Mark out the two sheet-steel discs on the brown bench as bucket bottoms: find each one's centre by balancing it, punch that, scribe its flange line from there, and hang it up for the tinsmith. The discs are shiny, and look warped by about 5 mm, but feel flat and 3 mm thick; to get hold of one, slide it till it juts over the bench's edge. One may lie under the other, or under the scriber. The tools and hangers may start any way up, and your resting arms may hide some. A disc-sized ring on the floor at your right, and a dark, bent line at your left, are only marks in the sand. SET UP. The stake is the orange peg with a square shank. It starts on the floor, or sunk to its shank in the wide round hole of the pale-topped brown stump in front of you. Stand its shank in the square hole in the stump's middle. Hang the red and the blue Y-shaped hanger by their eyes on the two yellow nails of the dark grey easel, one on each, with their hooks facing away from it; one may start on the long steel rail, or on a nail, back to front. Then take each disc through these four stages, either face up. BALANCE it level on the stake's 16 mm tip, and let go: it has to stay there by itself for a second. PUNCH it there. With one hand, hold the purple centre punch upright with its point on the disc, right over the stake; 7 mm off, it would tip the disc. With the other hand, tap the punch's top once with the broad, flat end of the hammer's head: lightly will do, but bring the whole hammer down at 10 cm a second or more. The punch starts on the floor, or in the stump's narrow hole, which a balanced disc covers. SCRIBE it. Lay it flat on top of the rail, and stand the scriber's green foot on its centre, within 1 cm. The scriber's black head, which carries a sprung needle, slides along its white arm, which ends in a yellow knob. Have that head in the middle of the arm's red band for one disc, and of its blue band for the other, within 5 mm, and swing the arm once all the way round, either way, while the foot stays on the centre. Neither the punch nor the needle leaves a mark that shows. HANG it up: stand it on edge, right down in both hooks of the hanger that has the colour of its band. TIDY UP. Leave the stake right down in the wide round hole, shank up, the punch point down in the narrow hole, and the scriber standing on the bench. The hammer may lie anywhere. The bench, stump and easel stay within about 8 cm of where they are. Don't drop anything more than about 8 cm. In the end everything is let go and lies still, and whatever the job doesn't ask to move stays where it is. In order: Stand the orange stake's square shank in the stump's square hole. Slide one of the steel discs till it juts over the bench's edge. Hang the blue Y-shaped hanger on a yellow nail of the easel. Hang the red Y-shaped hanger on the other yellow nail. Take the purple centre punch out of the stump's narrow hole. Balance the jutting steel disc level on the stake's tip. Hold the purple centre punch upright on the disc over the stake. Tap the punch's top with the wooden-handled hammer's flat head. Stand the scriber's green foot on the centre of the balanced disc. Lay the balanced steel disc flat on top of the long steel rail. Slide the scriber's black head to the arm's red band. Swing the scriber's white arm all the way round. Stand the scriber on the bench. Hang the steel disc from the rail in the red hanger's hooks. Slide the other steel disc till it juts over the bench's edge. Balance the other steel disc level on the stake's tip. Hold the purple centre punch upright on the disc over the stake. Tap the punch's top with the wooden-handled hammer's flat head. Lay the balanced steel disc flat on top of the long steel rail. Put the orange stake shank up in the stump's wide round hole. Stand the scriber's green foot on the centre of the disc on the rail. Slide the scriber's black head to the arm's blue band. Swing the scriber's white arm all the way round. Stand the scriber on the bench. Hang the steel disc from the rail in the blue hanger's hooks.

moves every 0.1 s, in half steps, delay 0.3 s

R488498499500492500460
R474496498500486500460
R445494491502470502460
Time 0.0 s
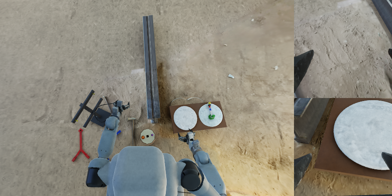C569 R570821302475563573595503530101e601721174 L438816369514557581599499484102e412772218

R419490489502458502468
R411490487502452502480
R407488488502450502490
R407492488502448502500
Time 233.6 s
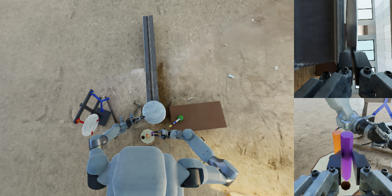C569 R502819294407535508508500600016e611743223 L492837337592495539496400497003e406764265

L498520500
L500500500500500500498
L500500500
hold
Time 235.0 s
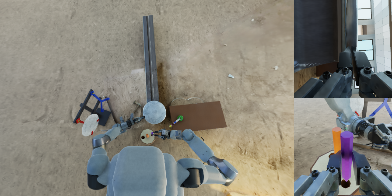C569 R503821294407535508509500600016e611743223 L492838337592494539495400496003e410765266

R500508496
R498508496
R498508498
R498510498
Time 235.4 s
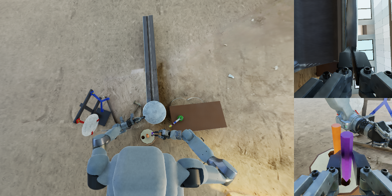C569 R503822294407535509509500600016e610744223 L492838337592494539495400496003e410765266

R500512498
R498514496
R498514498
R498514498
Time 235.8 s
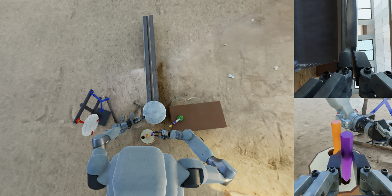C569 R503824294407535508509500600016e609745224 L492838337592494539495400496003e410765266

R500514498
R500514498
R500514498
R500514498
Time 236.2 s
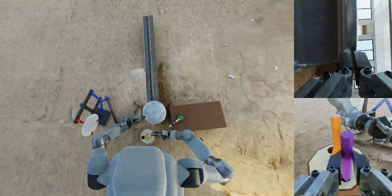C569 R503827294407535508509500600016e608746224 L492838337592494539495400496003e410765266

R500518498
R500500500500500500490
R500500500
hold
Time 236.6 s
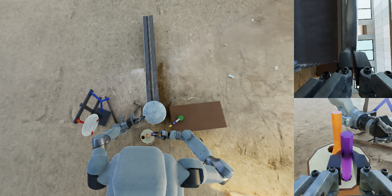C569 R502828293406533508508499600016e607747224 L492838337592494539495400496003e410765266

hold
hold
hold
R500500500500500498490
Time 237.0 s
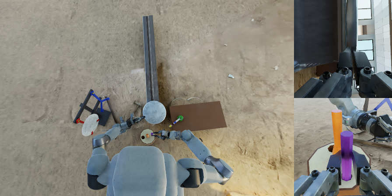C569 R502828293406534508508500600016e607748224 L492838337592494539495400496003e410765266

R500504500
R502510500
R502510500
R502514500
R502514500
R502512500
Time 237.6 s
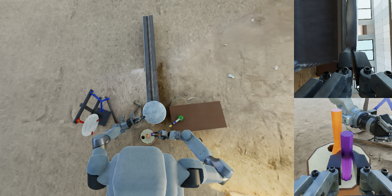C569 R502829293407535508509500600016e607748224 L492838337592494539495400496003e410765266

R502512500
R502516500
R502514500
R500512500
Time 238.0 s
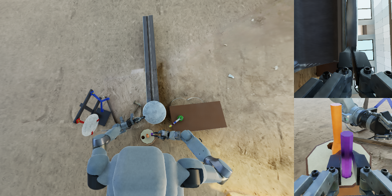C569 R502831293407535508509500600016e606749224 L492838337592494539495400496003e410765266

R500514500
R502512500
R502512500
R502514500
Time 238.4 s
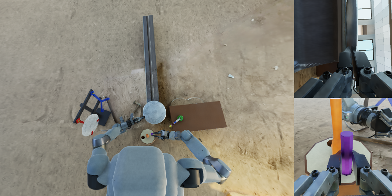C569 R502833293407535508509500600016e605750225 L492838337592494539495400496003e410765266

R502512500e488512493
R502512500e488512493
R502514500
R500512500
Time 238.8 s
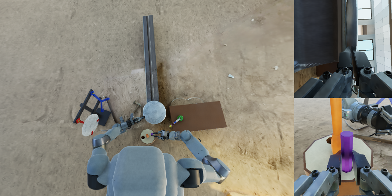C569 R502835293407535508508499600016e604751225 L492838337592494539495400496003e410765266

R500512500
R500514500
R500512500
R500508500
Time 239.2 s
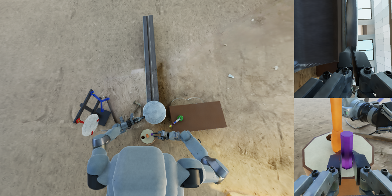C569 R502837293407535508508500600016e602753224 L492838337592494539495400496003e410765266

R500500500
hold
hold
hold
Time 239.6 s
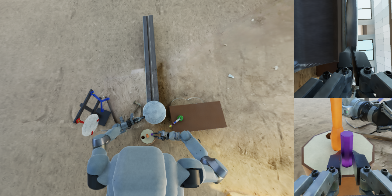C569 R502838293407535508508500600016e601753224 L492838337592494539495400496003e410765266

hold
R500500500500500500521 L500500500500500500540
R500500500500500500521 L500500500500500500540
R500500500500500500518 L500496500500500498536
R500502500500500500506 L502496500500500498517
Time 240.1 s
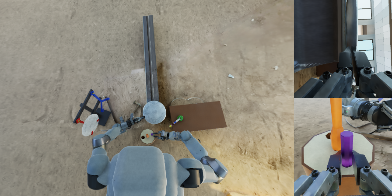C569 R502838293407535508508500600017e601753224 L492839337592494539495400497010e410765266

L502498500502500500506
hold
hold
hold
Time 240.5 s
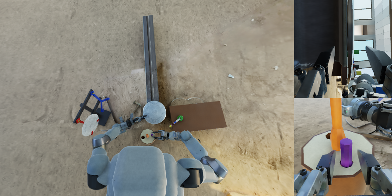C569 R502838293407535508508500600035e601753224 L492839338592494539495400496046e410765266

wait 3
R500490498 L488502495
R502482498 L475502490
R502462498500502498500 L451504479496498498500
R500446496500504496500 L434506468494498498500
R489438487497508488500 L448492467483490491500
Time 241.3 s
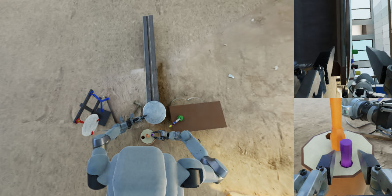C569 R502836293407535508508500600035e603752223 L491838337592493539494400496046e408765264

R479438479495512480500 L468476472473484484500
R464446476495510480500 L494458466464482476500
R457454481495508486500 L502452470462482474500
R457476491498504494500 L504448470462480474496
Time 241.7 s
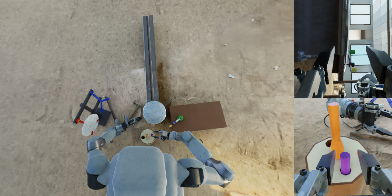C569 R502828293412545514516501599035e609745220 L479837332588493546489401506046e398763258

R462494496 L502448470464480474500e447480425
R468506502 L504448468464480474500e454478431
R474506504 L500450472462478474500
R486508503 L502450472462480474500
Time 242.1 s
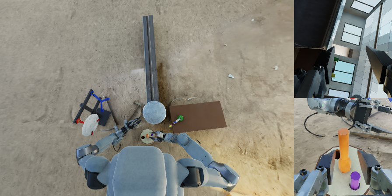C569 R495823291415551516519502598035e610742217 L478829328579494561471409529044e385758245

R492506502 L504452470464482474500
R498504502500500498465 L504458474471486480500
R498502500500500498465 L503464478475488484500
R498500498500500500475e496504492 L501474488483492489500e493492452
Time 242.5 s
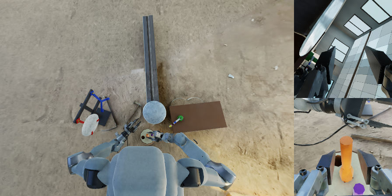C569 R491824291415551516519502598035e608745218 L477822324569499573453423544043e378754235

R498498498500500500485 L503482490490496493500e503500450
R500498500500502500485 L498492496496496496500
R500498500500500500485 L498496498
hold
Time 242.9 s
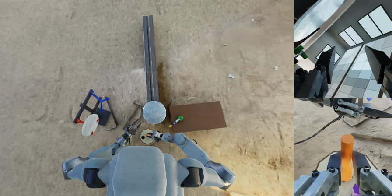C569 R491825291416551516519502598016e608746218 L477816321563505578442436551043e374751227

hold
hold
hold
R500486500
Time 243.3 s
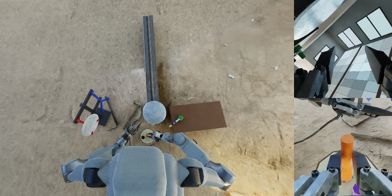C569 R491825291416551516519502598016e608746217 L477816321562504578441437551043e375751224

R500472500
R498442500
R498420500
R498396506497506508490
R499386512493512516490
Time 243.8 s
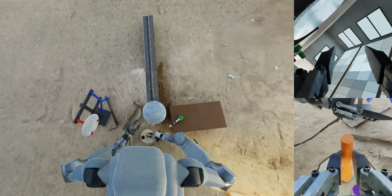C569 R492819291416552516520502598016e610743217 L477816321562504578441437551043e375751224

R502388526488520525490
R506390536484526531490
R512426559482530533490
R515456575482530533490e470534476
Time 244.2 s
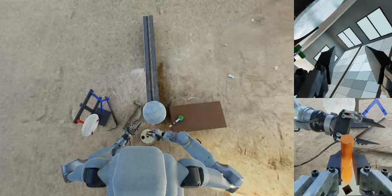C569 R491801293413545519525509596016e614737215 L477816321562504578441437551043e375751224

R522488593480530535490
R524500601478532535490
R527514605478532533490
R522514599480530533490
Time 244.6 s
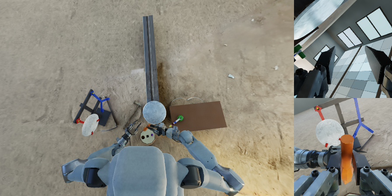C569 R493786306409526532539529587016e612739211 L477816321562504578441437551043e375751224

R519540581480530533490
R516560563480530533490
R510574537482524527490
R505570524485520521490
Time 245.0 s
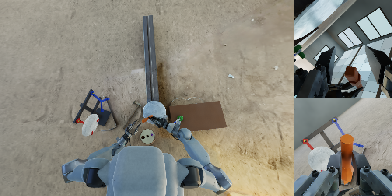C569 R497788327414507551546555570016e599752211 L477816321562504578441437551043e375751224

R505550516491512515490
R503534510493508508490
R504516508496504504490
R500506502
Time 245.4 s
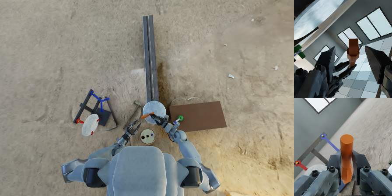C569 R498800332421500562545569557016e588760209 L477816321562504578441437551043e375751224

hold
hold
hold
L504500506
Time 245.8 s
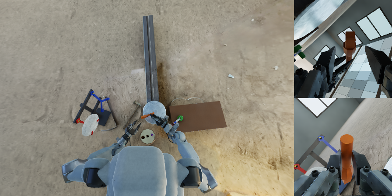C569 R499802333423500563545571555016e586762210 L477816321562504578441437551043e375751224

L507500512
L515500523
L520500535e527524486
L522498539e533530482
L518500537
L516504527
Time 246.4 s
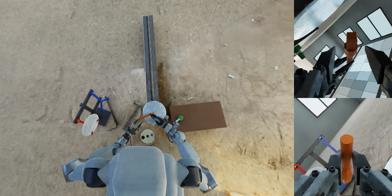C569 R499802333423499563544571555016e586762210 L480816324563505577442437551043e377753225

L515504523e527520488
L509502519e527518478
L503502512
L498504504498500500460
